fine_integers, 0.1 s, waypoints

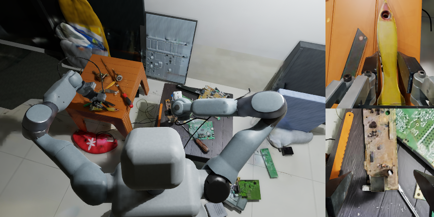R 455 -113 72, 41 4 -91, 10 -100 0, 78. L 536 313 13, -9 -44 -89, -98 19 1, 24. Camera -111 -11 1100, 50 -3 -86, -4 -100 1
45465,-11308,7242,-30505,-1527,-6509,7806,53579,31320,1313,17498,-21169,4099,2403

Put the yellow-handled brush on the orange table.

45500,-11243,7093,-30486,-1506,-6467,7726,53751,31315,1265,17578,-21093,4231,0
